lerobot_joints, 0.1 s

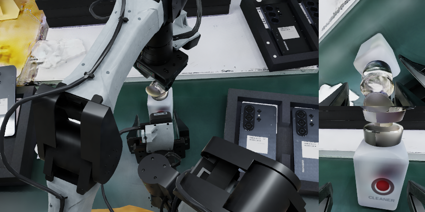R joints 54 133 48 75 47 7, 372 80 47, 98 13 -12, 13 -99 0, 80. L joints -22 133 132 -89 -3 17, 420 71 132, 3 5 -100, -63 -78 -6, 48. Camera 0 17 764, 49 7 -87, 2 -100 -7
{"right_j1.pos": 54.4, "right_j2.pos": 132.9, "right_j3.pos": 48.0, "right_j4.pos": 75.0, "right_j5.pos": 46.5, "right_j6.pos": 7.1, "right_grip.pos": 82, "left_j1.pos": -21.8, "left_j2.pos": 133.2, "left_j3.pos": 132.4, "left_j4.pos": -88.7, "left_j5.pos": -3.3, "left_j6.pos": 17.1, "left_grip.pos": 49}

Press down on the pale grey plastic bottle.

{"right_j1.pos": 55.6, "right_j2.pos": 130.0, "right_j3.pos": 45.6, "right_j4.pos": 73.4, "right_j5.pos": 52.1, "right_j6.pos": 8.3, "right_grip.pos": 87, "left_j1.pos": -21.6, "left_j2.pos": 130.9, "left_j3.pos": 134.8, "left_j4.pos": -91.1, "left_j5.pos": 0.0, "left_j6.pos": 8.6, "left_grip.pos": 49}
